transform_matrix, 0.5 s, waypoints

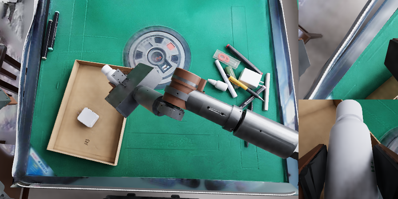R 560 105 83, 47 53 -71, 76 -65 1, 40. L 460 451 92, 26 1 -96, 63 -76 17, 72. Camera 337 -16 758, 24 4 -97, 3 -100 -3
right matrix: 0.457 0.756 0.469 0.560 0.543 -0.655 0.526 0.105 0.704 0.014 -0.710 0.083; gripper: 0.040
left matrix: 0.728 0.632 0.265 0.460 0.654 -0.756 0.008 0.451 0.205 0.167 -0.964 0.092; gripper: 0.072

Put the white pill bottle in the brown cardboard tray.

right matrix: 0.465 0.766 0.443 0.541 0.554 -0.642 0.530 0.141 0.690 -0.001 -0.723 0.082; gripper: 0.000
left matrix: 0.728 0.632 0.265 0.458 0.654 -0.757 0.008 0.451 0.205 0.167 -0.964 0.090
